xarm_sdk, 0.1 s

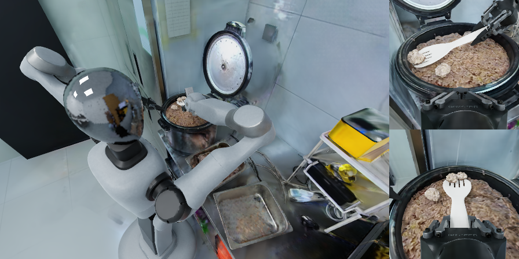R 484 216 313, 40 59 -70, 86 -51 5, 34. L 387 344 289, 62 -49 -60, -63 -78 -1, 0. Camera -105 -402 1019, 50 47 -73, 68 -73 0
right.set_servo_cartesian([483.7, 216.4, 312.8, 175.7, -45.4, 62.3])
right.set_gripper_position(283)
left.set_servo_cartesian([387.4, 344.5, 288.7, -178.9, -52.8, -39.8])
left.set_gripper_position(0)

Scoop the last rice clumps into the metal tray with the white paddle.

right.set_servo_cartesian([492.9, 211.9, 306.4, 176.6, -46.7, 63.7])
right.set_gripper_position(0)
left.set_servo_cartesian([384.5, 344.7, 283.8, -179.7, -52.1, -38.9])
